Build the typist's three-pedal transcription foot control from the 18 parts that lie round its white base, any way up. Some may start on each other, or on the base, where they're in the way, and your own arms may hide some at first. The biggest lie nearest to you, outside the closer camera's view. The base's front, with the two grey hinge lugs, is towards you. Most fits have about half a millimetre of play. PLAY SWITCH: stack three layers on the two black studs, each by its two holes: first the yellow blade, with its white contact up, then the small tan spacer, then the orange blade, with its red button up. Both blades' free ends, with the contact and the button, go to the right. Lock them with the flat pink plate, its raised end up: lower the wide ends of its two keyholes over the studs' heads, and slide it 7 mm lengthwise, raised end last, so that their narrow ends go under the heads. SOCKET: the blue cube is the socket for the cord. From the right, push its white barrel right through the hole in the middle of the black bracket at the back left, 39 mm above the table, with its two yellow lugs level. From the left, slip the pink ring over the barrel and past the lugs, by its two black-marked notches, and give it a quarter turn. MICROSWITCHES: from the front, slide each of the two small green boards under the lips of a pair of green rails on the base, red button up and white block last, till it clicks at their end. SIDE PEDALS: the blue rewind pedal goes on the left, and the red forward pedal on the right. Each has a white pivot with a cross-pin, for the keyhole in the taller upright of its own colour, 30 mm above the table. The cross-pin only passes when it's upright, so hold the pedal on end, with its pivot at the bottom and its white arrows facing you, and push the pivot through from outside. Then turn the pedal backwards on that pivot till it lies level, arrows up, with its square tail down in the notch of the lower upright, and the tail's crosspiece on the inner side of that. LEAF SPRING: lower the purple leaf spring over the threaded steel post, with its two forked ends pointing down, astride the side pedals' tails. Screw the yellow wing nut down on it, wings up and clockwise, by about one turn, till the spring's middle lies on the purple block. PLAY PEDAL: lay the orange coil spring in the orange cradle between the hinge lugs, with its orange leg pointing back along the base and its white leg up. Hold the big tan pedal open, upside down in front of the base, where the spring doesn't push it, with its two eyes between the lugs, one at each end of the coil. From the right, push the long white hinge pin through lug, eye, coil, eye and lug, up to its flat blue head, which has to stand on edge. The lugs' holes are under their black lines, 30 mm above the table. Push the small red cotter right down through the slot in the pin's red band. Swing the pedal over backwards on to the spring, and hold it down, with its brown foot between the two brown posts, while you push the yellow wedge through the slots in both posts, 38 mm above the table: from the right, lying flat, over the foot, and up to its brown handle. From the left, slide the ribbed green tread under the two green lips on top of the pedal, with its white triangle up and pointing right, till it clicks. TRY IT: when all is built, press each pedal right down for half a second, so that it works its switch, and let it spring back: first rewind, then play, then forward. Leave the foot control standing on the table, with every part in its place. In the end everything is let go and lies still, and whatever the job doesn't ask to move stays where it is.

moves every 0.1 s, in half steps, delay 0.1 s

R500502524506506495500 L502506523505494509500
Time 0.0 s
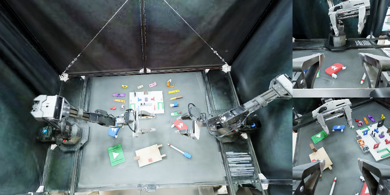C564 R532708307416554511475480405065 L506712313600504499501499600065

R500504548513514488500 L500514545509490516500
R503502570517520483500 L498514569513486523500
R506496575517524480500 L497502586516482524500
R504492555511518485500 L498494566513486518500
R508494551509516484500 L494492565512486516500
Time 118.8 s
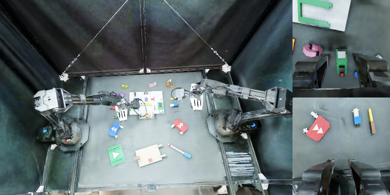C564 R560722341499600500492500400026 L454755339500600499478501598040

L500508500
L500506500
hold
hold
hold
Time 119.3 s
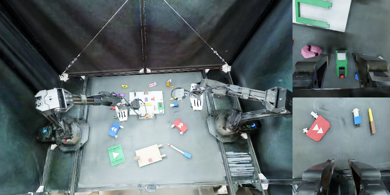C564 R560722341499600500492500400026 L454756339500600499478501598040

hold
L500500500500498500460
L500500500500498500460
L500500500500500500475
L500500500500500500486
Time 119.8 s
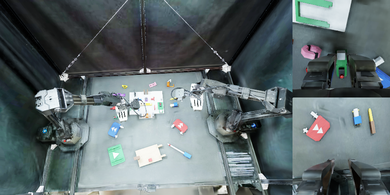C564 R560722341499600500492500400026 L454757339500600499477501597015

L500500500500500500486
L500500500500500500486
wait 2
L500494500
L500490500
L501480501
L504470502
L505460503
L510452505
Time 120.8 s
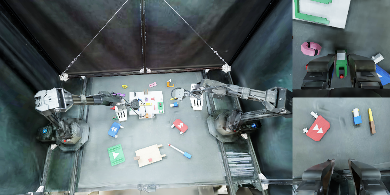C564 R560722341499600500492500400026 L453755339498600498477501597015

L511456503
L511460503
L511468503
L510472505
L510478505
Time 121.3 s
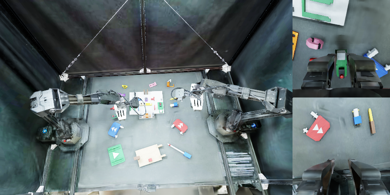C564 R560722341499600500492500400026 L453750339497600498477501597015

L510482505
L511484506
L510484505
L510486505
L510486505
L510484505
L510486505
L510484505
L510486505
L510486505
L510484505
L510486505
L510486505
L510486505
L510486505
L510486505
L510486505
L510486505
L510486505
L508488503
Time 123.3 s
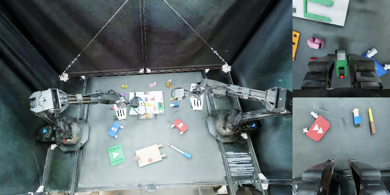C564 R560722341499600500492500400026 L453748339498600499477501597015

L505492503
L501496501
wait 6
R480508505490498504500 L507496496500516500490
R458514508480494507500 L512494492500534500490
R438520521474492516474 L516494491500542500490
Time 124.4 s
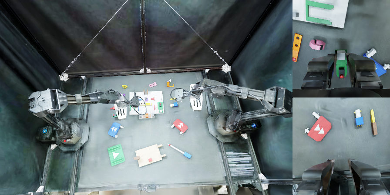C564 R559723341499600496494496400026 L454747339500600499483501598015

R427522530472492522474 L515496487500542500490
R443516527479496519488 L510500491499530501490
R444514531482500519500 L509502492499528501490
R438516539482498524500 L510502491499530501490
R444514539483500523500 L509504489499528501490
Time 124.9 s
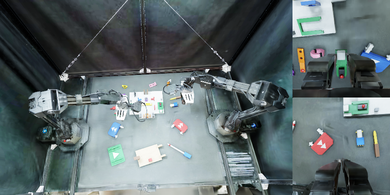C564 R546728347487597478502478402000 L457745338500600499510501600015

R448516549487502525500 L512504489499528501490
R444516555489502526500 L510504491499530501490
R449516557489504526500 L509504489499530501490
R452516564491506529500 L509504489499530501490
R455518570494506529500 L511504488499532501490
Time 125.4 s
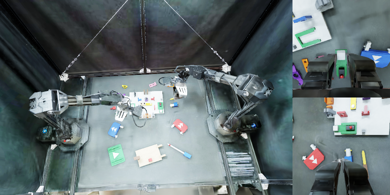C564 R536733358471590468507469405000 L459744336501600499532501595015

R458518570496508528500 L511504488498530504490
R465520572497510527500 L509506486498530504490
R467520575500510527500 L511504488499530501490
R469520573501510526500 L511504488499530501490
R468528566502510523500 L512502487499534501490
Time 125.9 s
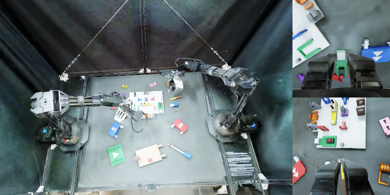C564 R529740373453582467508467406000 L462743334501600499553501585015

R463536560503510521500 L514504485499540501490
R472524538502508514500 L511504488499528501490
R475516517502504509500 L509506486497528503490
R474516501 L511504485499536501490
R475514496 L514502482497544500490
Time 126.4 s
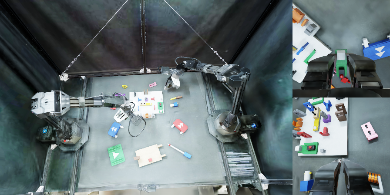C564 R524748382444577470506468405000 L465742332501600498572501569015

R476510492 L514502480497544500490
R483500493 L514504480497544503490
R489494497 L514504480497544503490
R493490498 L515504478499544501490
R493490498 L514508477499544501490
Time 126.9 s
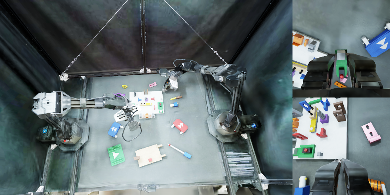C564 R521751381443577471506469405000 L468741329501600497592500540015

R493490498 L513510478499544501490
R496492498 L513514478497544503490
R496492501 L511532485496534501490
R497492500 L506544489497524503490
R497492500 L503548495499516501490
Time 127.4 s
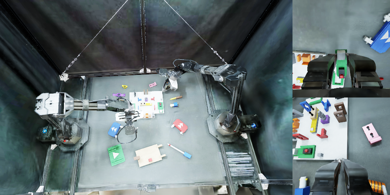C564 R521751380443577471507469405000 L471742325501600496599500510015

R496492501 L496546501498510504490
R496492501 L493538507498504504490
R497492500 L490532509
R497492500 L488530511
R497492500 L489528512
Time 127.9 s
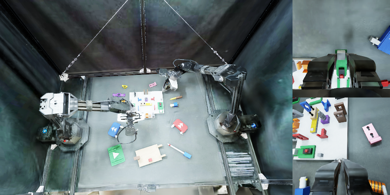C564 R521751380443577471507469405000 L473748326501600496600499504015

R497492500 L488526513
R497492500 L488524516
R497492500 L488524516
R499492501 L488520511
R499492501 L487518506
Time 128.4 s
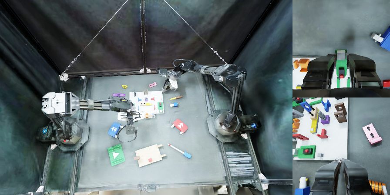C564 R521751380443577470507469405000 L473750328501600496600499504015

R497492503 L487514504
R499494501 L489514502
L489514502
L489514502
L489514502
L489514502
L489514502
L489514502
L489514502
L489514502
L489514502
L487514504
L489514502
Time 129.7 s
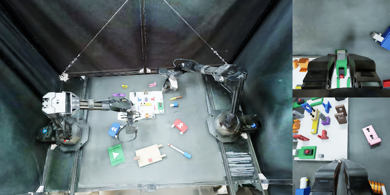C564 R521750381443577471507469405000 L472751328501600496600499504015

L493510504
L493510501
L493510501
L494510503
L491510502
L494510503
L493508504
L493508501
L494508503
L494508503
R496506498 L494508503
R493512495500502497500 L493508504
R491514492 L493508504
R491516490 L493508504
R493518493 L493508501
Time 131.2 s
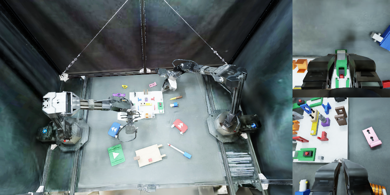C564 R519750380443577472507471405000 L472751329500600496600500504015

R493520495 L493508501
R499524496 L494506500
R501526499 L494506500
R510528502 L496506501
R515528502496502498500 L496506501
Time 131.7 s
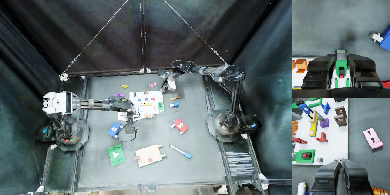C564 R518752380442577472507471405000 L472751329500600496600500504015

R518530502 L496506501
R523532501 L496506501
R520530498 L496506501
R519530494 L496506501
R519532491 L496504501
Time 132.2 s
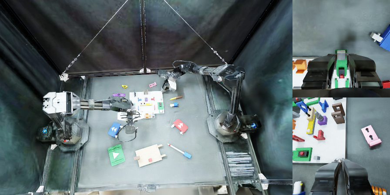C564 R519753381441576473507471404000 L471752329499600495600501504015

R517532492
R517530492496500496500
R516530491496498496500
R513528488496496496500
R512528487495498494500
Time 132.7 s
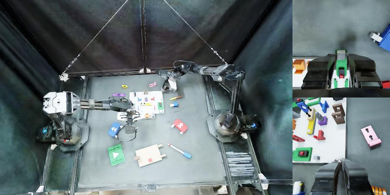C564 R519753381440575473507472404000 L471752329499600495600501504015

R515530487495498494500
R515530487495498494500
R515530487495498494500
R514530485495498494500
R513528488495498494500
R513528488495498494500
R514530485495498494500
R515530487495498494500
R513528488495498494500
R513528488495500494500 L501502504
R515530487493500493500 L500504508
R513528488495498494500 L498506510
R513528488495498494500 L499506511
R514530485493498493500 L499506511
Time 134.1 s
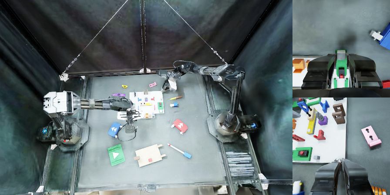C564 R519753381440575473508472404000 L471753330499600495600501504015

R513530488495500494500 L501504510
R513528488495500494500 L504502510501502499490
R514528485493498493500 L505500512
R513528488495498494500 L506500513
R512528487495500494500 L506498513
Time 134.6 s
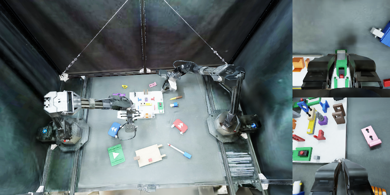C564 R519753381440575473508472404000 L471753331499600495600501503015

R513528488495500494500 L505500514
R513528488495498494500 L506500516500498497490
R513528488495498494500 L506498519
R515530487495498494500 L503498521504498499490
R513530488495500494500 L503498519
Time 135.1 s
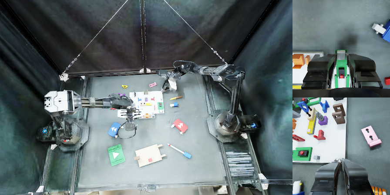C564 R519753381440575473508472404000 L471753333500600496600500503015

R514530485493498493500 L505498517
R513528488495500494500 L506498519
R513528488495498494500 L506498516
R515530487495498494500 L505496517504500499490
R515530487493500493500 L504496523
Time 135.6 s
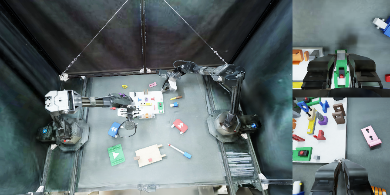C564 R519753381440575473508472404000 L471753336500600497600501504015

R514530485493498493500 L505496520
R514530485495498494500 L504496523504498499490
R512528487495500494500 L504496523
R512528487495500494500 L505496520
R513528488495498494500 L505496520504498499490
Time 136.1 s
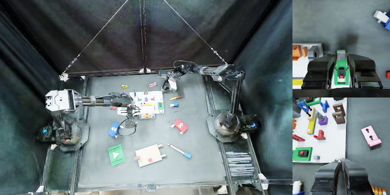C564 R519753381440575473508472404000 L471753338499600499600501503015

R513528488495498494500 L504496523506500497490
R515530487493500493500 L506494519
R515530487493500493500 L504496523
R512528487495498494500 L503496524506498497490
R514528485495498494500 L503494524
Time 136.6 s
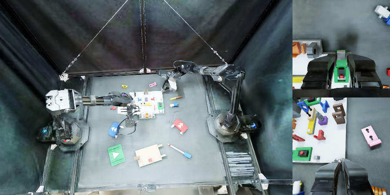C564 R519753381440575473508472404000 L471754340499600500600501503015

R512528487495500494500 L503494521
R515530487493500493500 L504494523
R513528488495500494500 L503494524
R513528488495498494500 L503494527
R513528488495498494500 L503494530
R515530487493500493500 L503494530
R515530487493500493500 L503494530
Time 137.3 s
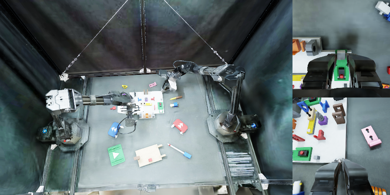C564 R519753381440575473508472404000 L471754342500600501600500503015

R512528487495498494500 L503494530
R512528487495498494500 L503494530
R512528487495500494500 L503494530
R515530487495498494500 L501494528
R513528488495500494500 L503494527
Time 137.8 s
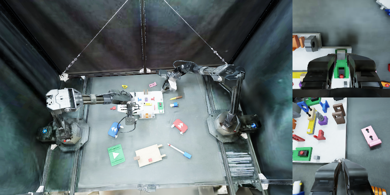C564 R519753381440575473508472404000 L471754343500600501600500503015

R512528487495498494500 L501494528
R513528488495500494500 L504494531
R513528488495500494500 L504494534
R512528487495498494500 L504494537
R513528488495498494500 L502494538
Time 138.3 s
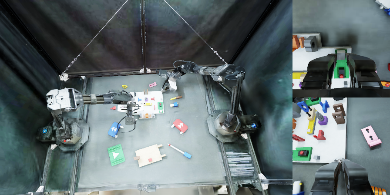C564 R519753381440575473508472404000 L471754343499600500600501502015

R512528487495498494500 L503494540504496499490
R514530485493498493500 L502494541
R515530487493500493500 L500500500500500500490
R513528488495500494500
R513530488495500494500
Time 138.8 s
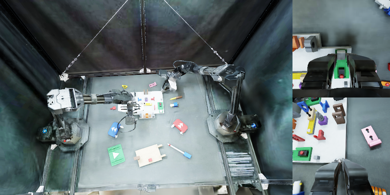C564 R519753381440575473508472404000 L471754343498600500600502502015

R513528488495498494500
R515528487495498494500 L500500503500500500514
R514530485493498493500 L501500504500500500512
R512528487495498494500 L498500504500500500508
R514528485495498494500
R513530488495500494500
R515530487493500493500
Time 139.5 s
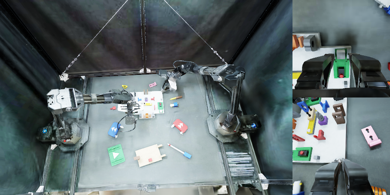C564 R519753381440575473508472404000 L470754344498600500600502502025

R513528488495500494500 L503478500
R513528488495498494500 L504456502
R522508488492498491500 L492424515501492499500
R530488492488498487500 L481400530502484496500
R549466480497494481540 L459398550502472496500
R562446474508492479540 L443406559502464496500
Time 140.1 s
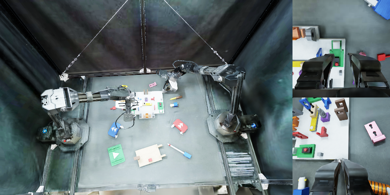C564 R522752379445577469507468406005 L467743346496600499600504507025

R559454461515490478537 L439422555502466496500
R554474452516490475517 L438436545502468496500
R544492444516490475505 L443448535501472499500
R541496447518490478500 L442452528501472499500
R542496451522490480500 L436454528501470499500
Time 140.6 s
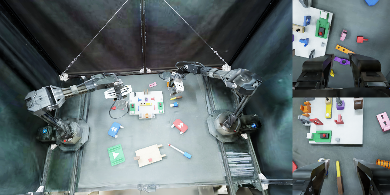C564 R532743371459588476509478403047 L454729357498600499595502531025

R541498456521492481500 L436456525501472499500
R541502458522492483500 L434456522501470499500
R542508460524492484500 L431458519500470500500
R540512464525492486500 L435460515501472499500
R528524475516494488500 L433462512500470500500
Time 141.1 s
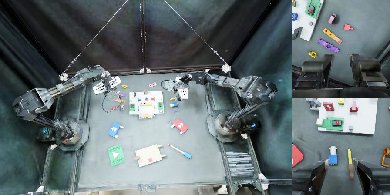C564 R539740362470595491512495401047 L439720362499600499586501551025

R518534481509496492500 L429462507500470500500
R512540487503498495500 L435466505500472500500
R509536489 L436472501500470500500
R508532491 L438480496500472500500
R508530491497500494500 L444484497500474500500
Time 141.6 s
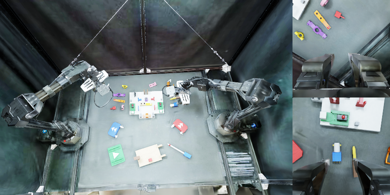C564 R541743359471596498514502401047 L424712364500600499573501568025

R509530492496500493500 L460490498500482500500
R510528491496500493500 L476508497500488500500
R510524493496500493500 L485520498500492500500
R510524493497500494500 L489524499500492500500
R510524493496500493500 L492520500500494500500
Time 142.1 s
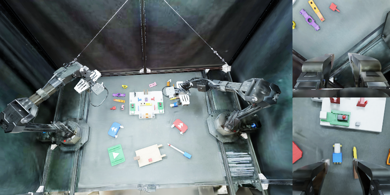C564 R541744358471596498515502401047 L416713363500600499566500576025

R510522493496500493500 L494516500
R510522493496500493500 L497516500
R510522493497500494500 L500516500
R510522493497500494500 L499516501
R509520495496500496500 L499516501
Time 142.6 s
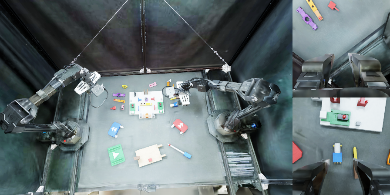C564 R541745358471596498514502401047 L415716363500600499564500576025

R510520493495500494500 L500512500
R512520495496500493500 L501506501
R512522495496500493500
R510520496497500494500
R510520496497500494500
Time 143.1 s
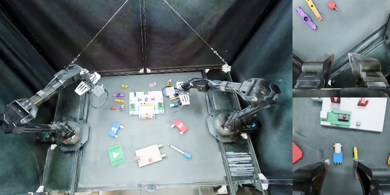C564 R541745358471596497514502401047 L415718363500600500564500577025

R510520496497500494500
R510520496497500494500
R510520496497500494500
R510520496497500494500
R507518496
R507516496
R507516496
R507514496
R507514496
R507514496
R507514496
R507514496
R507514496
R507514496
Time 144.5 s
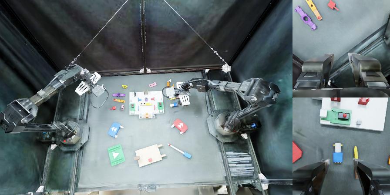C564 R541746358472596497515502401047 L415718363500600499564501577025

R506512497
R501506499
R501504499
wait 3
R499508496
R497512494
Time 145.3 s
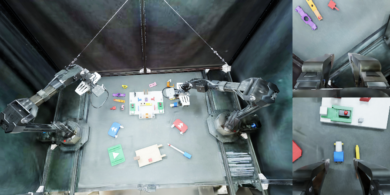C564 R542747358474596497514501401047 L415718363500600499564500577025

R496514490
R496514490
R496516496
R499516499
R500512500
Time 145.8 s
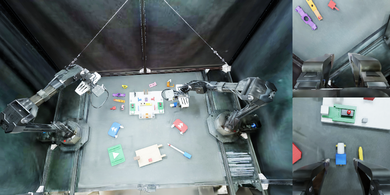C564 R541750356474596497514500401047 L415718363500600499564500577025

R501514499
R500516500
R500512500
R500510500
R501510499
